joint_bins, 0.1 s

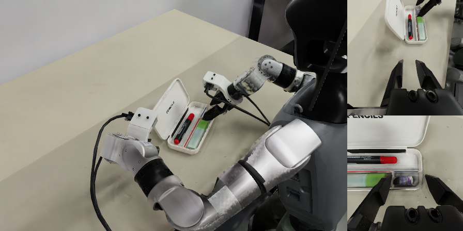R joints -39 -33 17 -12 85 71 -48, 319 -91 21, 57 20 -79, 33 -94 0, 69. L joints -34 69 -11 2 -24 28 -76, 286 178 86, 21 -67 -71, -95 -32 2, 25. Camera -132 557 677, 51 -56 -65, -74 -68 0

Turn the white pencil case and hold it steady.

128 128 128 128 128 128 128 215 128 128 128 128 128 128 128 76
